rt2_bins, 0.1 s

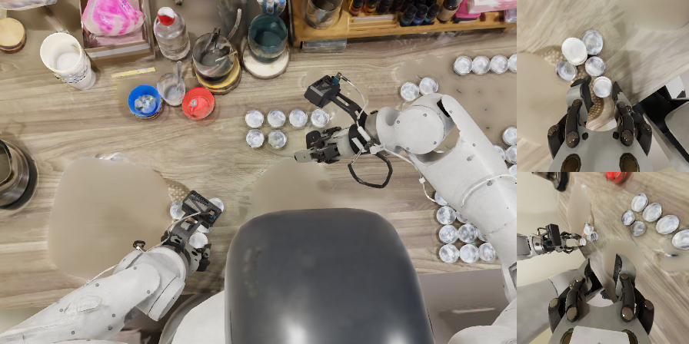R 363 -49 150, -7 76 -64, 51 -53 -68, 42. L 206 158 43, 33 -24 -91, -58 -81 0, 34. Camera 139 39 1342, 16 0 -99, -1 -100 0

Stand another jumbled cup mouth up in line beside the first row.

0 128 130 131 134 133 129 164 131 125 136 118 118 127 188
